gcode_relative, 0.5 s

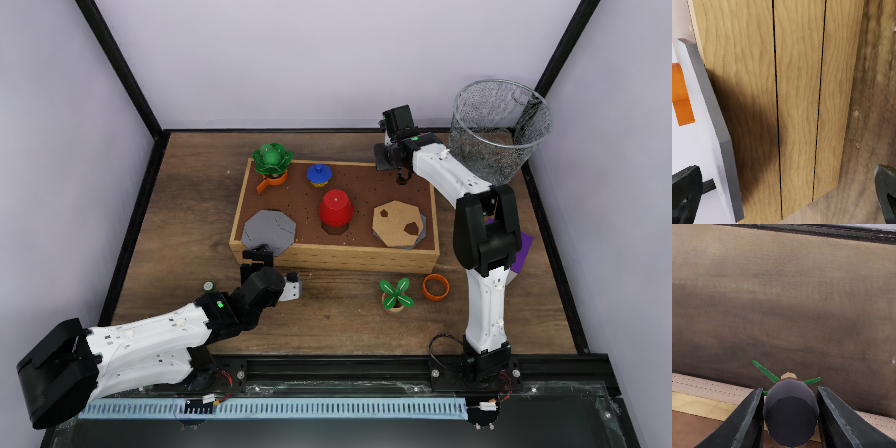R 530 -137 134, 62 10 -78, 15 -99 0, 27. L 233 172 93, 84 -5 -54, -54 5 -84, 92. Camera -177 4 938, 53 0 -85, -1 -100 0

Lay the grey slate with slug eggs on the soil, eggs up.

T1 G91 G1 X-0.3 Y1.5 Z2.2 A0.1 B-0.5 C0.0 S0.0
T2 G91 G1 X15.1 Y-2.5 Z9.0 A-1.0 B-13.2 C1.4 S12.4
